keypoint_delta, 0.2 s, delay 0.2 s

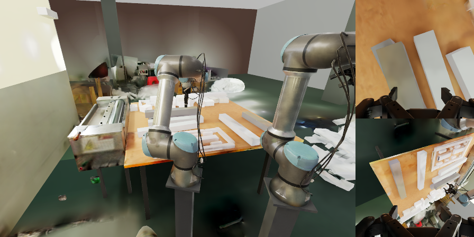R 831 165 879, -49 61 62, -85 -51 -17, 88. L 73 462 1387, 0 100 0, -11 0 -99, 88. Camera 597, 0 39 92, 100 1 0

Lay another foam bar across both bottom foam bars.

R500500500504502501496498499 L370479508536500502464499497
